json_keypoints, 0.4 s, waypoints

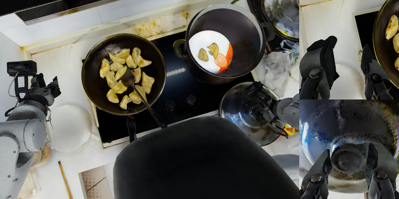R 170 -425 113, 15 6 -99, 34 -94 -1, 45. L 465 268 293, 73 -16 -67, -21 -98 0, 29. Camera 185 17 995, 18 -5 -98, -30 -96 0
{"right": {"points": [152.5, -432.1, 231.6, 159.3, -394.4, 113.3, 181.3, -455.5, 112.9]}, "left": {"points": [377.4, 286.7, 373.6, 459.5, 244.1, 293.4, 469.9, 291.8, 293.5]}}

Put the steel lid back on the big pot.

{"right": {"points": [138.2, -457.9, 384.4, 153.0, -441.4, 266.0, 159.8, -460.2, 266.0]}, "left": {"points": [377.2, 286.4, 373.7, 459.2, 243.4, 293.5, 469.8, 292.0, 293.6]}}
